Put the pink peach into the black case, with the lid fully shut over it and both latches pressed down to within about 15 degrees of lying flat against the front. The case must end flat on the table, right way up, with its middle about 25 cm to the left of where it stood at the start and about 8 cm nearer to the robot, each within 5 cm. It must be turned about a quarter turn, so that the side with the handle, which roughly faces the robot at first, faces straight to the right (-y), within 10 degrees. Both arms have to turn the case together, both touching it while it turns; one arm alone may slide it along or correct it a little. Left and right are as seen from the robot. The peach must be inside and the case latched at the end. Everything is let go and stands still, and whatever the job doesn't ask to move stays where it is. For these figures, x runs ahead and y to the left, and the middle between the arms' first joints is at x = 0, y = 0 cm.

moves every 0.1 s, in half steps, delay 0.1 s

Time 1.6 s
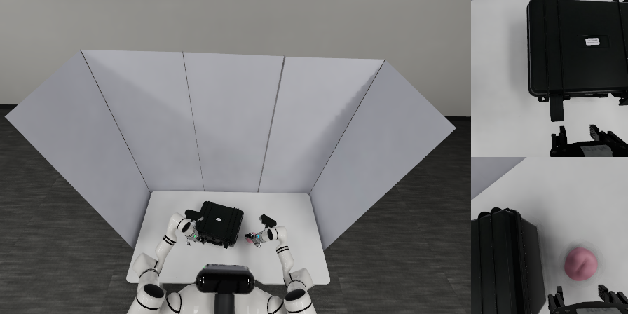C550 R535831368474594523586533461062e571752298 L459811360512599510596491472045e420745311

R509506511498524504500 L492502510496500505500
R505506509498522504500 L491502512497500506500
R502506503498514504500e515494503 L493502509
R504506502498514504500e519492505 L495502508498502504500
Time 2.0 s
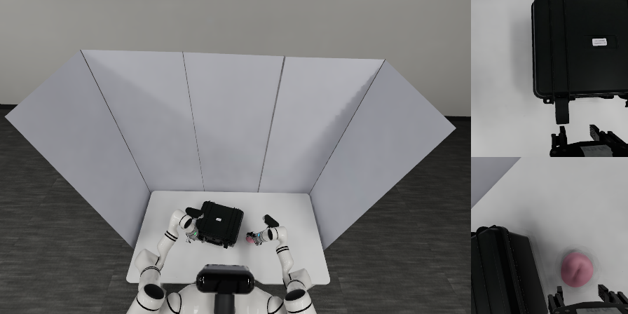C550 R536832369475594525579535449062e570752298 L458811362509599507596493472045e421743314

R512504509498516501500 L493504509498500504500
R511504507498516501500 L494502510500500504500
R506504506499514503500 L495502508500500504500
R500504504499512503500 L495504508
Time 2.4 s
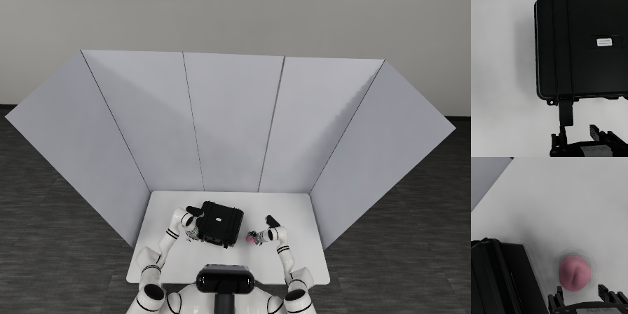C550 R538833371477593527572535440062e572751298 L457812363506600506596496472045e422742316

R503506501498508501500e515494505 L497502506498500501500
R501504502498508501500e517492506 L497502506499500503500
R509500507500510500500 L500500507
R506500506499510503500 L499502505499500503500
